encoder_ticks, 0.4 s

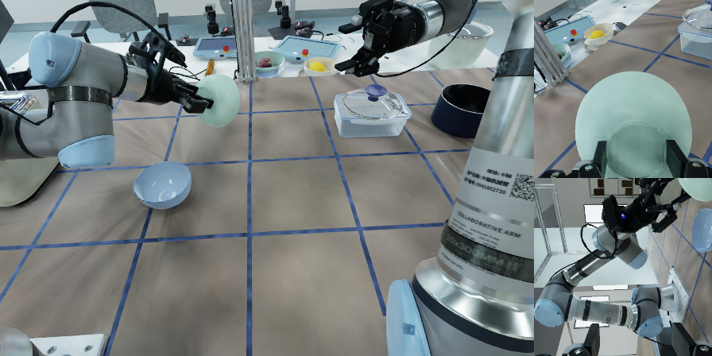R joints 71 -59 74 -20 -44 -86, 504 -197 318, -43 90 -5, 2 -5 -100, 66. L joints -91 -105 -128 10 59 42, 582 101 189, 63 -51 -59, -73 -65 -21, 54. Camera -20 -39 535, 69 -1 -73, -4 -100 -3
2861,1371,2888,1818,1546,1072,66,1017,853,595,2163,2721,2522,54

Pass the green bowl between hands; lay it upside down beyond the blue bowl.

2861,1371,2888,1818,1546,1072,66,1137,935,587,1863,2863,2757,44
